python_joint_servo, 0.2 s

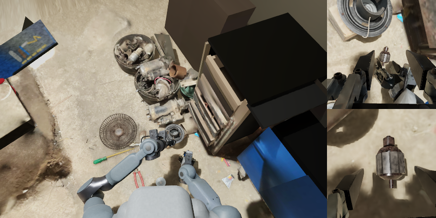R joints -68 71 -4 89 53 -25 47, 395 -167 40, 50 -10 -86, -21 -98 0, 70. L joints 38 -66 20 -105 -110 29 -65, 440 -59 261, 34 -42 -84, 0 -90 45, 42. Camera 56 -19 1521, 44 0 -90, -3 -100 -2
right.servo_j([-1.195, 1.241, -0.071, 1.547, 0.934, -0.435, 0.826])
right.gripper.move(0.070)
left.servo_j([0.659, -1.149, 0.356, -1.835, -1.915, 0.509, -1.136])
left.gripper.move(0.042)

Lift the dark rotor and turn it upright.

right.servo_j([-1.162, 1.251, -0.080, 1.474, 0.925, -0.416, 0.792])
